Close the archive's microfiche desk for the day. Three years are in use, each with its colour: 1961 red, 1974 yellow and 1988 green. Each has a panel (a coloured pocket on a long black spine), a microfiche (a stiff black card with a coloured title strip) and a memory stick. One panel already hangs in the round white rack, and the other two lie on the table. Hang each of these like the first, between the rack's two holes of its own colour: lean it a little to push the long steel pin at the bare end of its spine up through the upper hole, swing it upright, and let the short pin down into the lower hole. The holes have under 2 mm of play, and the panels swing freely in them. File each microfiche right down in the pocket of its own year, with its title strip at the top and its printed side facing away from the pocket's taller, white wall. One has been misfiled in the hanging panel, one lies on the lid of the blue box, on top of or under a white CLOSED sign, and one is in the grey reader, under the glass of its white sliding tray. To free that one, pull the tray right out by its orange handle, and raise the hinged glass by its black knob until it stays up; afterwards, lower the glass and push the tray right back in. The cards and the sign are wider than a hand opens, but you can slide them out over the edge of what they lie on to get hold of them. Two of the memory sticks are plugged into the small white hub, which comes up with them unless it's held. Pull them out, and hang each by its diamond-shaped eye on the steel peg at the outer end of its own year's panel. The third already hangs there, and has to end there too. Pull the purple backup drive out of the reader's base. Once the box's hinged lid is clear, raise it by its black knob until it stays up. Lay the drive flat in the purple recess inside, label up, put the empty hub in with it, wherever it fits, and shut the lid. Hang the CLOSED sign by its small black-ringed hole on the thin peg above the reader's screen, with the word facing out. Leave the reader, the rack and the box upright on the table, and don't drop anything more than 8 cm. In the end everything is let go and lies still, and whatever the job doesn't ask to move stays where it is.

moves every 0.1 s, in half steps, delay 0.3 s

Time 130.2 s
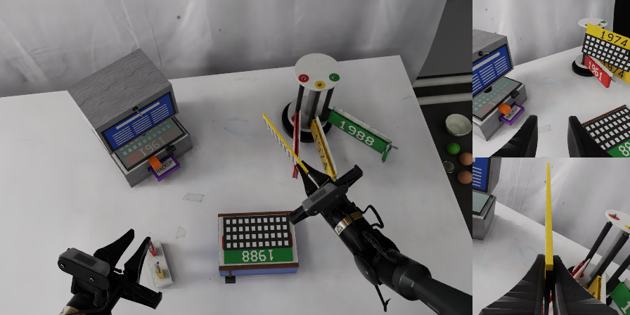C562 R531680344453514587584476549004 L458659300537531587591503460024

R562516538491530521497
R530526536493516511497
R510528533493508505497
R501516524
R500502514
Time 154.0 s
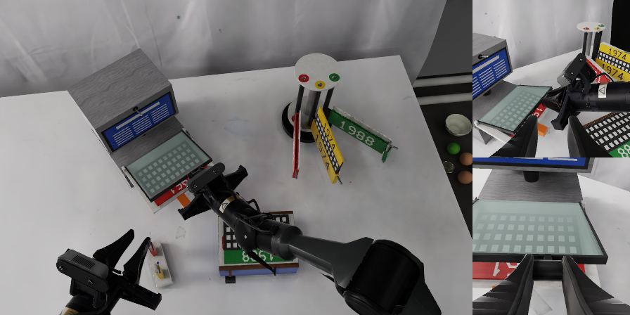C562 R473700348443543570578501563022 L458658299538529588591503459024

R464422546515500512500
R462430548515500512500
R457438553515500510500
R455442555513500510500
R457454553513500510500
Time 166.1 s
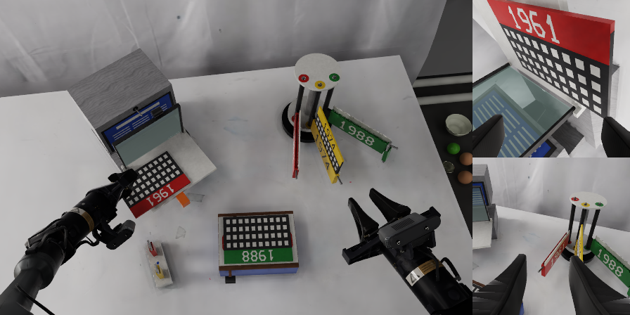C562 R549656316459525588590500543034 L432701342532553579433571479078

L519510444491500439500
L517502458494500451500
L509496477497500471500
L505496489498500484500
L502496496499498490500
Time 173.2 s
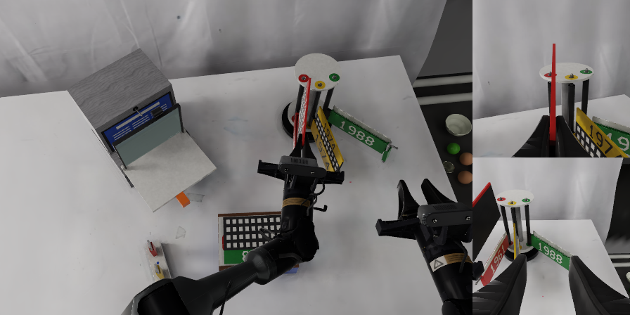C562 R572656322492524597600502508034 L531675357513506599599503487004

L488502513
L489496511
L489496509
L489498509
L491500509
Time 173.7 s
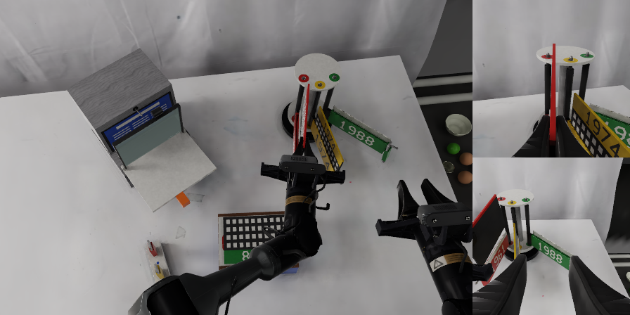C562 R572656322492524597600502508034 L532681358513512599599499488004

L493500505
L496500503
hold
hold
hold
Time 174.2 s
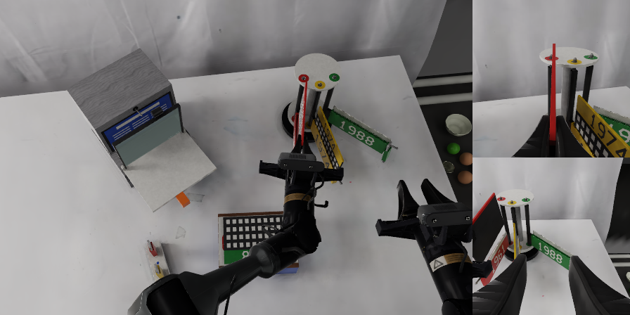C562 R572656322492524597600502508034 L531681360511512599599499489004

L498506500
L496512500
L496516500
L496518500500500498497
L496514500
L498508500
L500506500
L502506498502498502497
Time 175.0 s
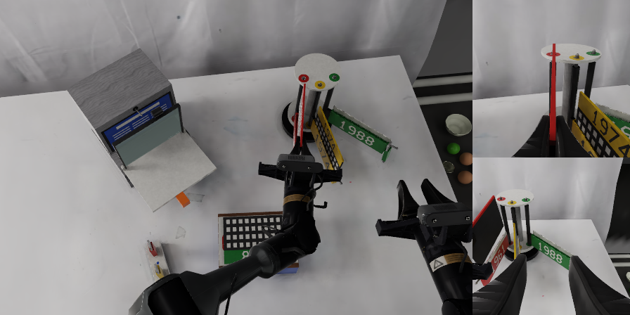C562 R572656322492524597600502508034 L530683360511512599599499489004

L504506498
L506504499502496500497
L508500497
L509500495500496500497
L509502495
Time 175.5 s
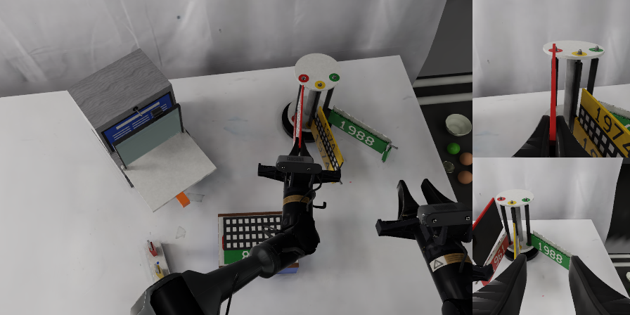C562 R572656322492524597600502508034 L530684360510512599600499490004

L509504493
L509508493500498500497
L509512491
L509514489
L508514487502498500497
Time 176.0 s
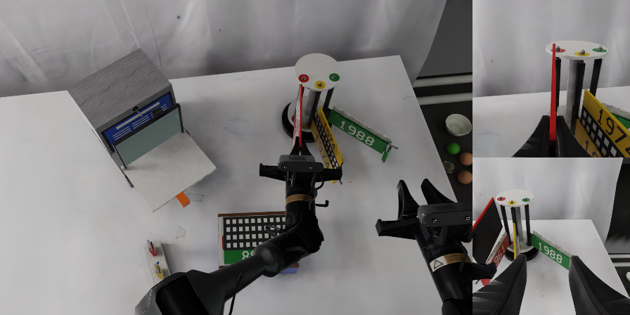C562 R572656322492524597600502508034 L530685361507512599600499493004

L506512485
L504510480
L506506485
L506504487
L505504491
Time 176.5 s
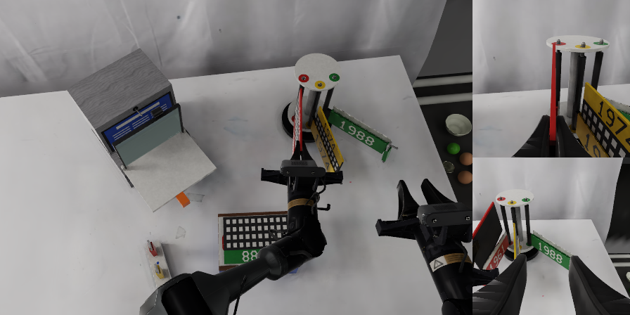C562 R572656322492524597600502508034 L531687360505511599600499495004

L505504491
L503504492
L503504492
L503504492
L503502494
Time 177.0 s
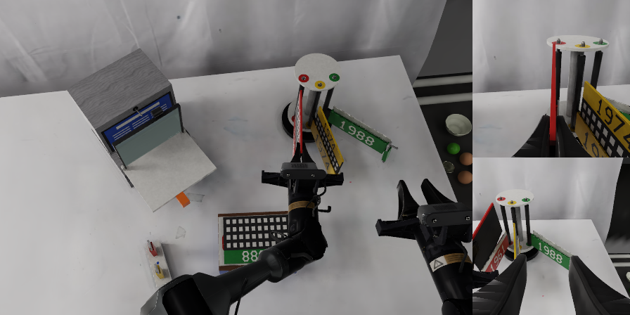C562 R572656322492524597600502508034 L531687359504511599600499496004

hold
hold
L498502500498504500497
L496502503494506501497
L497506508488506501497
L501506512484504502497
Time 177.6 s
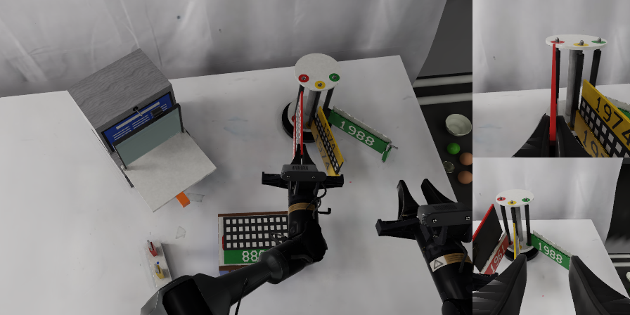C562 R572656322492524597600502508034 L531688358505510599600499495004

L502508514480504502497
L502508516478504501497
L502510514478502499497
L502510514480502500497
L501510510484502500497
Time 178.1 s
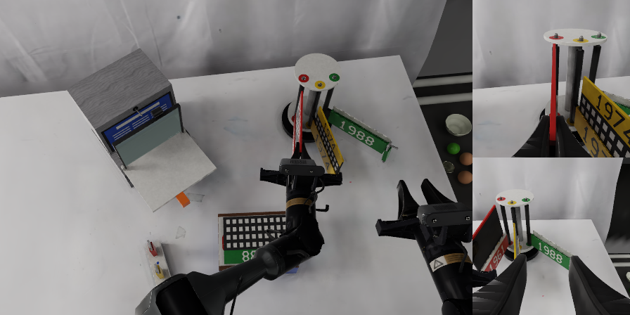C562 R572656322492524597600502508034 L531688359508517598600500492004

L501508506490502499497
L502508504494500499497
L502508502
L502508502
L500506504
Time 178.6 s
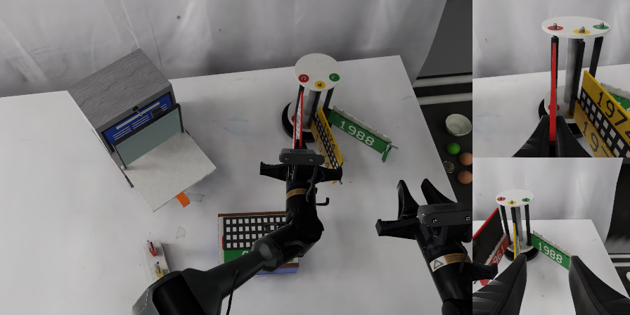C562 R572656322492524597600502508034 L531688361508526596600500491004

L500506504
L500506502
L502506500
L500504500
L500504500
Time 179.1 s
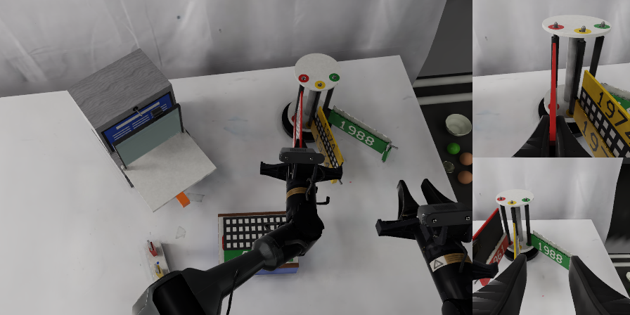C562 R572656322492524597600502508034 L531688361508527596600499492004

L500504500
L502504500
L500504500
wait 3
L500516502
L500532504
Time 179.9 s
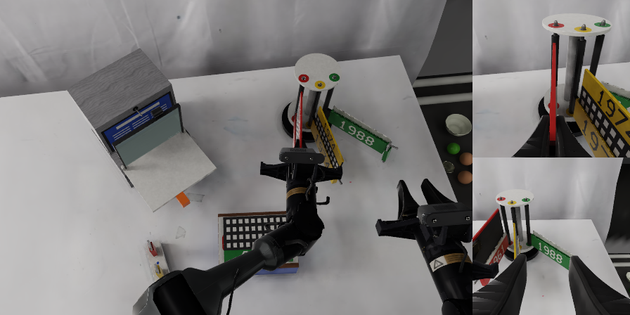C562 R572656322492524597600502508034 L531689361508528596600499492004

L499542506502502500497
L499544506
L499526506
L500506504
L500494504502502500525
L500494504502502500525
L500494504502502500517
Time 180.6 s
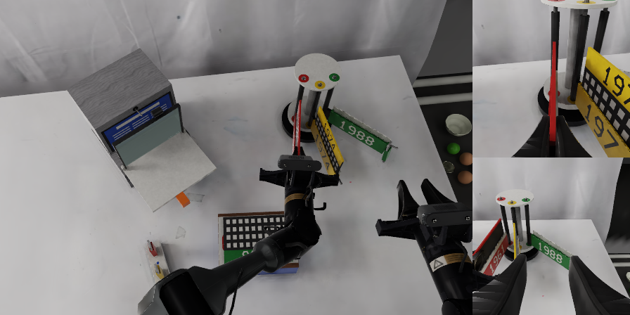C562 R572656322492524597600502508034 L531697362508528596600500491004

L500492504
L498490504
L498490504
L500492502
L500492502
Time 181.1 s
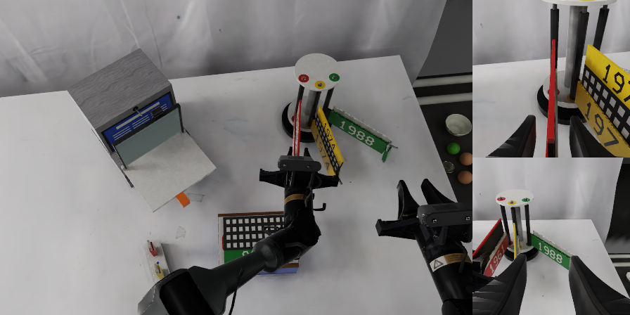C562 R572656322492524597600502508034 L531697362509529595600500491027

L500492500
L500494500
L500494500
L500494500
L500496500
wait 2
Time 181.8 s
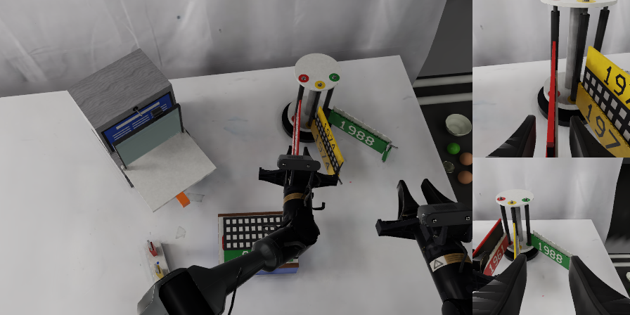C562 R572656322492524597600502508034 L531697362509528596600500491027

hold
L498488480
L497480461
L495470445
L496464437
L483458438500508498500
L471456444498514496500
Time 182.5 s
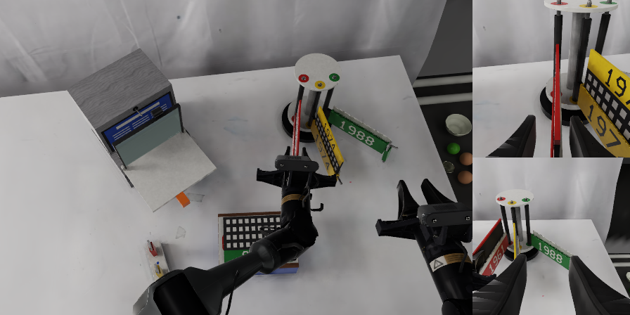C562 R572656322492524597600502508034 L529695361509528596600500491027

L444452445495528491500
L424448446491540489500
R476502515496490500500 L408448441489544489500
R450504530492480501500 L403448434487544490500
R411506550488468503500 L401452419489538493500
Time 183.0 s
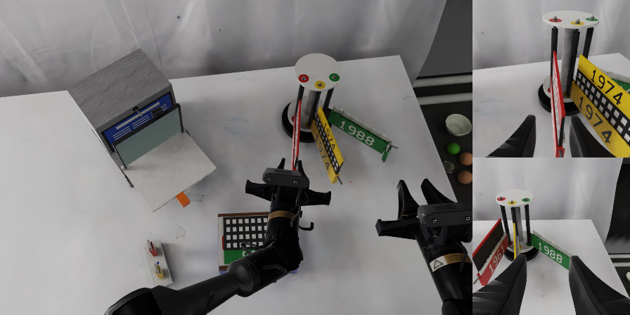C562 R572656322492524597600502508034 L523685347520529593598496480027

R384502562486462502500 L400458411488534497500
R367502568488460503500 L396462407492526501500
R361502568490460503500 L392464406496520503500
R355502565494464503500 L387466404499512508500
R351502565496466503500 L381468403503506510500
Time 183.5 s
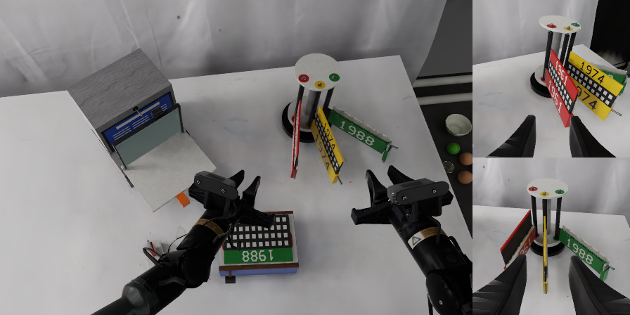C562 R557660331474534591596503526034 L501672332547534582588487455027

R347506562500470504500 L384472407506498513500
R348500560503474504500 L388476414510492515500
R346502558507478507500 L394480425510484513500
R346502558509480505500 L399482435512480514500
R344502556513484508500 L421488452511482509500
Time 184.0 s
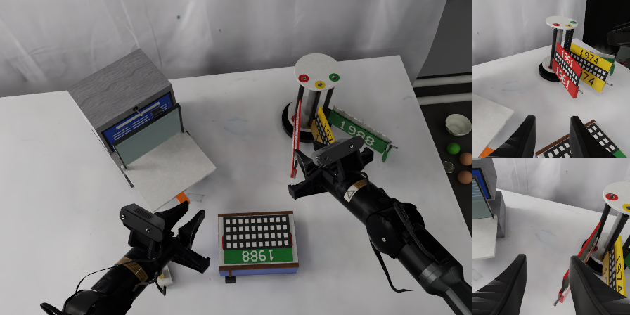C562 R526664345453541578587505550034 L476663311551534579585492448027

R344502554515486508500 L442494467509484505500
R343502549519492510500 L470496482504490502500
R343502547523496513500 L489502495
R354502543524500515500 L498504502
R362502538524502515500
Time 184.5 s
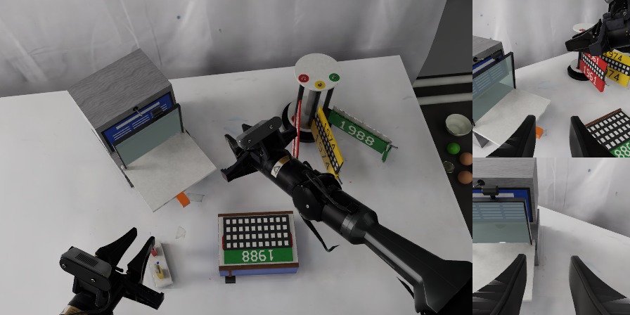C562 R493669356441535572578504562034 L458658299539528587591503458027

R396496528521504513500 L506498503
R425492519517504510500 L506498501
R462486512511504507500 L506498501
R487480508507504507500 L504498502
R499478506503502504500
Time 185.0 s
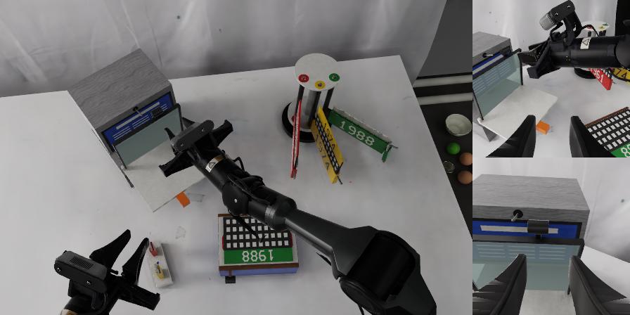C562 R463675363437521575577500564034 L457658299537529588592504461027

R502478504
R502480502
R502482502
R502486502
R502488502
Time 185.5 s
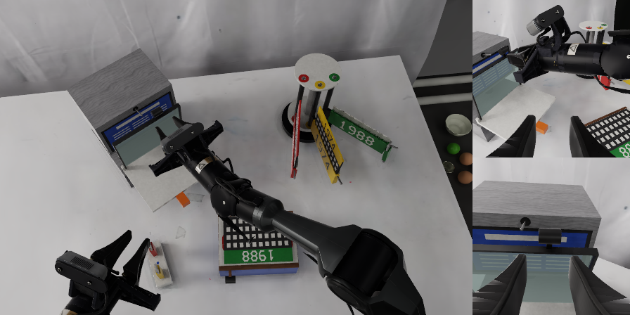C562 R460675364438518576578499563034 L457658299537530588592503460027

R502490500
R502494500
R502496500
hold
hold
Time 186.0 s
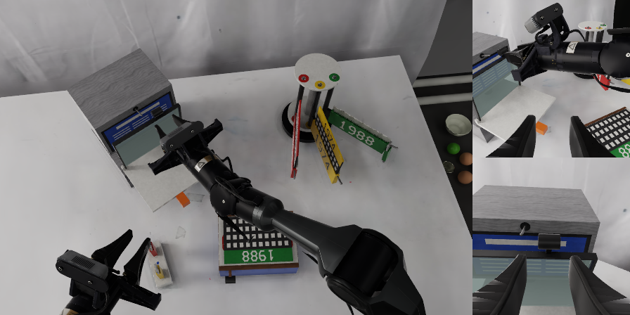C562 R460673364438517577578500563034 L457658299537529588592503460027

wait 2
R488502517
R476504533
R469512543
R468526545
R474528533
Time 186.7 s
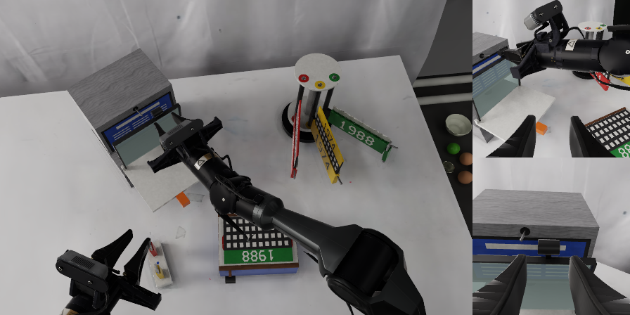C562 R459671366438515577578500563034 L457658299538529588592503460027

R481526526
R488520513
R493516507
R496516503
R498514502
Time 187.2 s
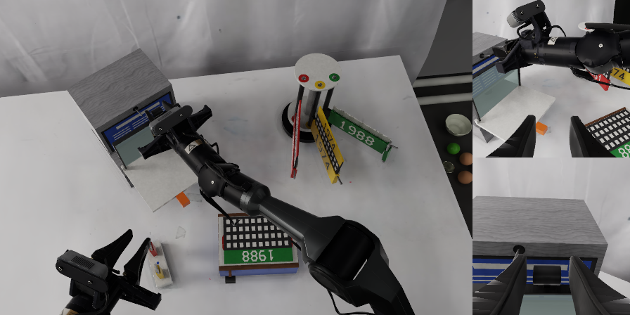C562 R454672373438515577578500563034 L457658299538529588592503460027

R498516502498500500495
R498516502498500500495
R498514500500500500492
R500510500500500498492
R500504500500500498492
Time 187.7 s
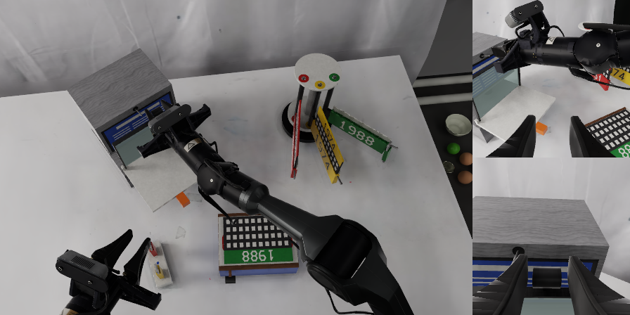C562 R453673373438515577578501563031 L457658299538529588592503460027

R502502500500500500492
R500502498500500500492
R500504500500500500495
R500504500500500500495
R514508482496500498506
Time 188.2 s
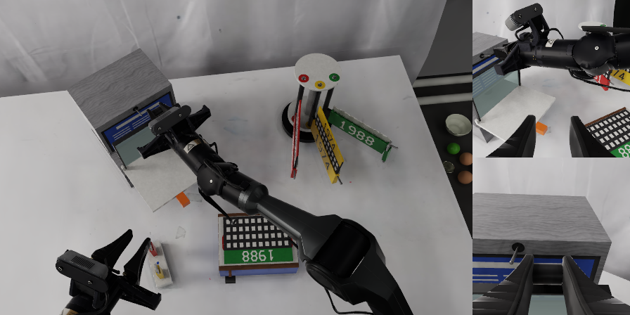C562 R453674373438516577578501563022 L457658299538529588592503460027

R529514463493500493500
R539524448491500491500
R543530445489500491500
R543538445489500491500
R543544445489500491500
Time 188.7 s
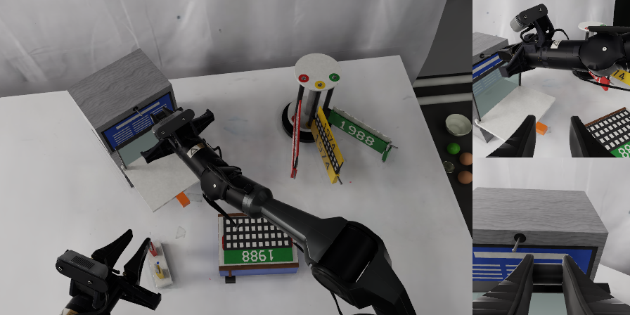C562 R456675370438519576578501563022 L457658299538529588592503460027

R540550448489500491500
R536554452489500491500
R534558456489500491500
R531562459487500490500
R529568463489500491500
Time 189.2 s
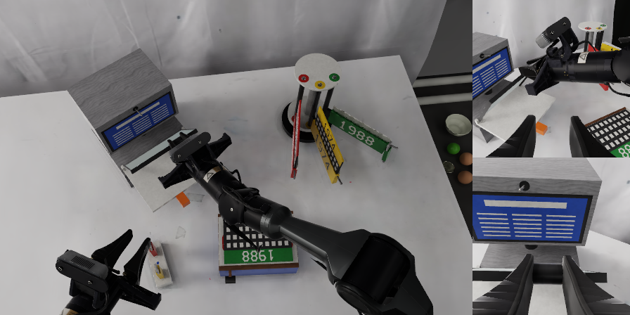C562 R464682359439528575578501563022 L457658299538529588592503460027

R524570467489500491500
R519570474489500491500
R515568480491500493500
R510562487493500493500
R507562491493500493500
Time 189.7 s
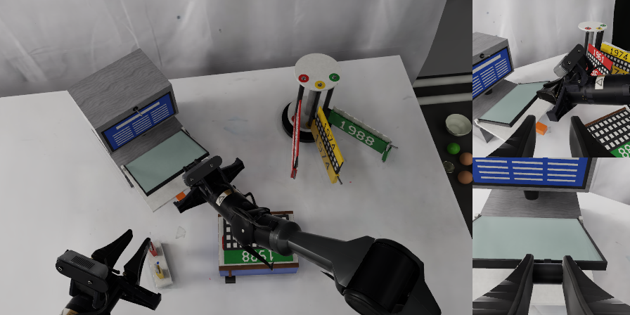C562 R471696351442539571578501563022 L457658299538529588592503460027

R505550495495500495500
R502540496495500495500
R500522498
R500512498
R500504498
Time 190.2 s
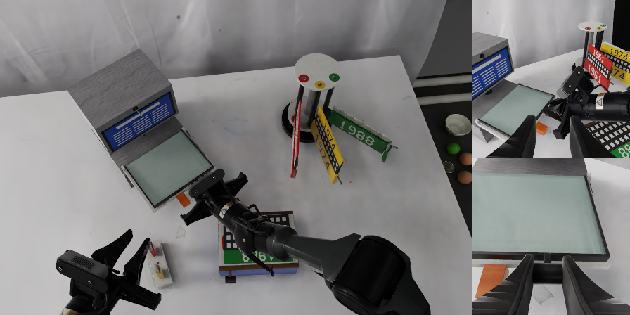C562 R474710348445548568578501563022 L457658299538529588592503460027

hold
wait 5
R500502500500500500514
R500502500500500500512
R500502500500500500507
hold
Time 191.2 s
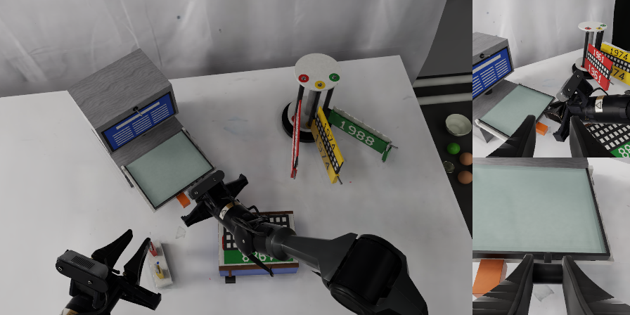C562 R474712348445549568578501563024 L457658299538529588592503460027

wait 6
R510482487
R521468472
R523456457498500500500
R520450448
R491482442493502495500
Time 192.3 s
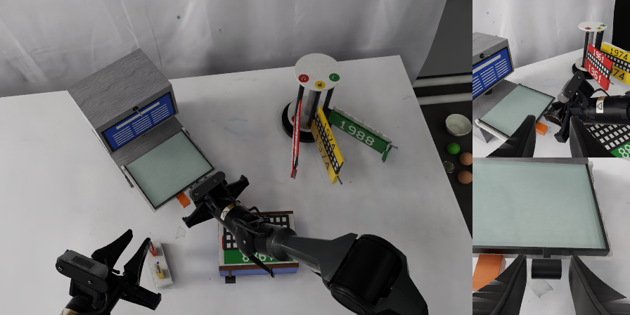C562 R475712347445550568578500563034 L457658299538529588592503460027

R463514441489500493500
R456528450487500490500
R460528463489500493500
R476516479492498497500
R487506490
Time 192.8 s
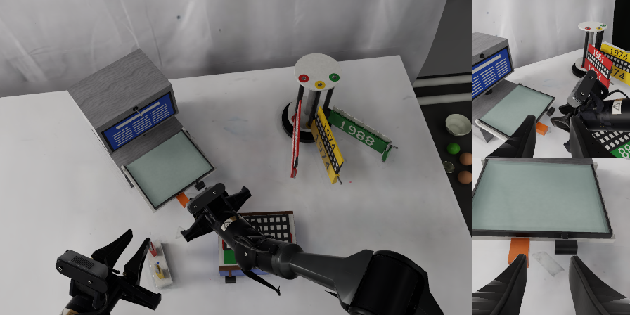C562 R474708336447552567579500562034 L457658299538529588592503460027

R492500497
R492498497
R494498497
R494498497
R494498497
R496498500
hold
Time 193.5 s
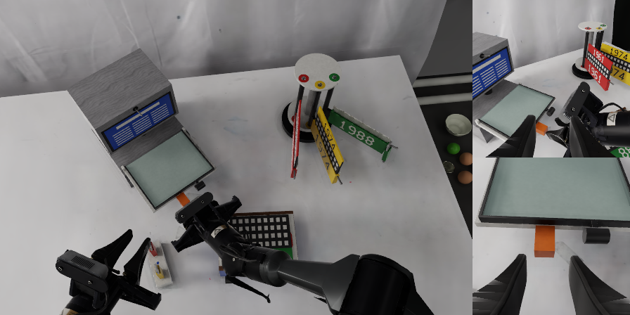C562 R471711333448556565578500562034 L457658299538529588592503460027

hold
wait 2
R490512515
R481524528500502500500
R476530535
R477530538
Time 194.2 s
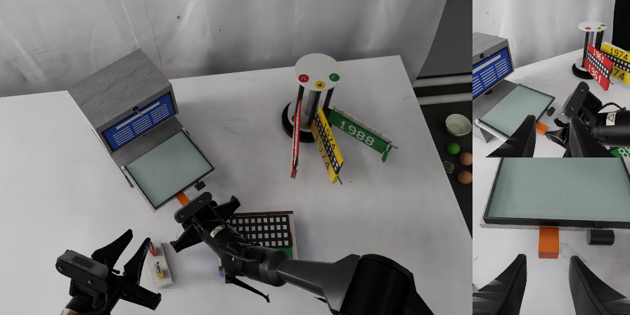C562 R470710333447556564578501563034 L457658299538529588592503460027

R482522530
R485516524
R492508515
R497502508
R502500504
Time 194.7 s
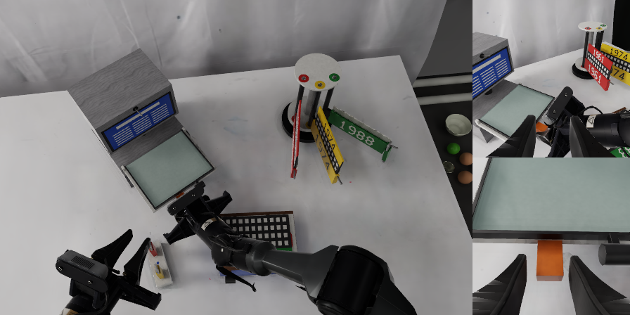C562 R465716338448556564579502562034 L457658299538529588592503460027

R502498504
R502498504502500498492
R502498504502500498492
R502498504502500498484
R502500504500500498484
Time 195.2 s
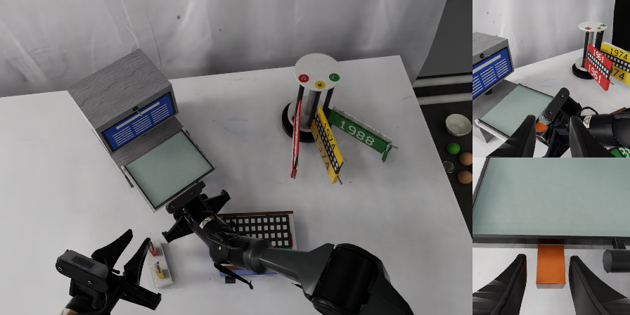C562 R464717339448556564578502562034 L457658299538529588592503460027

R500500500500500500487
R500500500500500500487
R500500500500500500492
R500500500500500500492
R483498520504500502492
